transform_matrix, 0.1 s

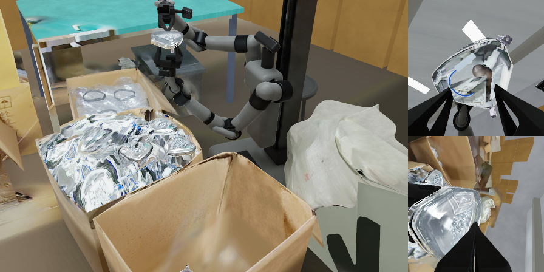R 449 -10 968, 19 89 -42, 8 41 91, 0. L 451 -9 908, 0 0 100, -89 45 0, 67. Camera 838 1499 1514, -28 -78 -56, -94 34 0
right matrix: -0.977 0.084 0.194 0.449 0.211 0.412 0.886 -0.010 -0.006 0.907 -0.420 0.968; gripper: 0.000
left matrix: 0.449 -0.894 -0.002 0.451 0.894 0.449 0.001 -0.009 0.000 -0.002 1.000 0.908; gripper: 0.067

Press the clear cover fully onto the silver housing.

right matrix: -0.978 0.090 0.190 0.451 0.210 0.434 0.876 -0.011 -0.004 0.897 -0.443 0.953
left matrix: 0.449 -0.894 -0.006 0.449 0.894 0.449 0.002 -0.010 0.001 -0.006 1.000 0.912; gripper: 0.027
